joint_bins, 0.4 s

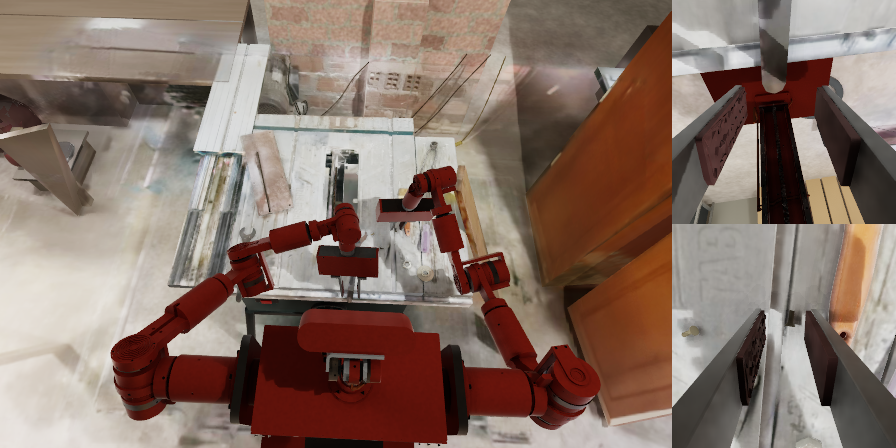R joints 162 -100 -104 -44 12 108 14, 522 -153 33, 13 5 -99, 9 -99 -4, 24. L joints -144 -114 160 -62 -66 99 -75, 291 -11 41, -35 -10 -93, -6 -99 13, 42. Camera -89 27 1156, 48 1 -88, 4 -100 1

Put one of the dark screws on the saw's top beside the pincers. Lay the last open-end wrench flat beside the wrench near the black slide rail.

125 128 128 132 129 121 127 32 145 125 121 131 149 131 138 78
